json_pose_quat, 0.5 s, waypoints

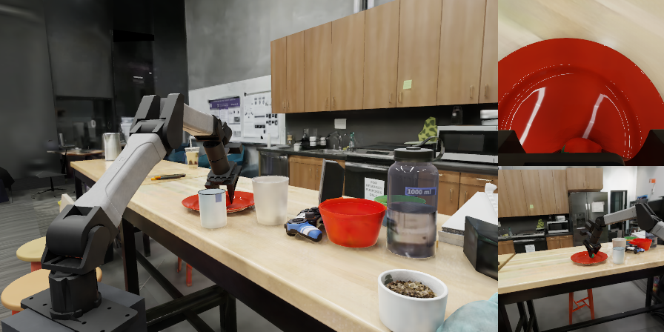R 568 117 29, 51 8 -86, 18 -98 1, 43. Camera -258 -463 268, 86 50 -13, 50 -86 -3
{"arm": {"position": [0.568, 0.117, 0.029], "rotation": [0.020, -0.960, -0.086, -0.267], "gripper": 0.043}}

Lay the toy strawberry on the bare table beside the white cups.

{"arm": {"position": [0.511, 0.059, 0.066], "rotation": [-0.008, -0.981, -0.098, -0.170], "gripper": 0.032}}
